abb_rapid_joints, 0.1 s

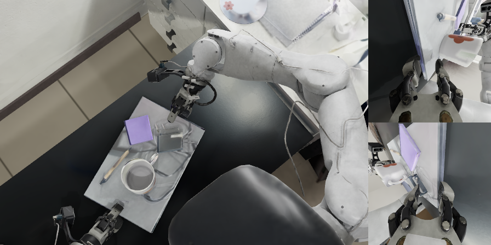R joints -15 -50 -4 -61 36 -10 65, 432 -142 9, -16 69 -70, 18 -68 -71, 46. L joints 40 -21 -1 -104 -44 -7 -21, 314 159 10, 25 -77 -58, 20 -55 81, 34. Camera 174 28 1206, 18 -15 -97, -63 -78 0
T_ROB_R: MoveAbsJ [-15.2,-50.3,-4.1,-60.6,36.1,-10.5,65.4], vmax, fine, tool0;
T_ROB_R: g_MoveTo 46.2;
T_ROB_L: MoveAbsJ [40.2,-21.2,-0.6,-104.0,-43.7,-6.6,-21.0], vmax, fine, tool0;
T_ROB_L: g_MoveTo 34.4;

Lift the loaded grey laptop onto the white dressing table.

T_ROB_R: MoveAbsJ [-15.8,-48.8,-4.2,-62.8,36.3,-10.5,65.0], vmax, fine, tool0;
T_ROB_R: g_MoveTo 44.2;
T_ROB_L: MoveAbsJ [38.8,-24.0,-1.6,-100.1,-44.3,-9.3,-24.9], vmax, fine, tool0;
T_ROB_L: g_MoveTo 30.0;
